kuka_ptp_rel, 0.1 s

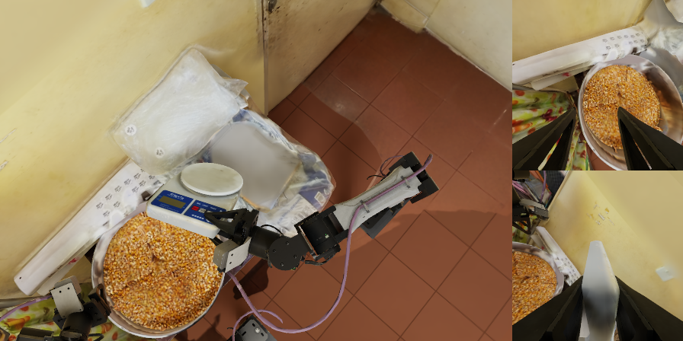R joints 75 96 97 -10 50 -38, 240 111 443, 90 42 -9, 36 -61 70, 34. L joints 34 98 92 -67 36 49, 360 435 239, 53 -36 -77, -40 -90 14, 54. Camera 91 108 1303, 18 -16 -97, -70 -71 -2

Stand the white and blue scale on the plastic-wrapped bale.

R: PTP_REL {A1 -0.44, A2 -3.37, A3 -4.12, A4 1.35, A5 -2.55, A6 -5.12}
R: GRIP(0.0)
L: GRIP(54.0)
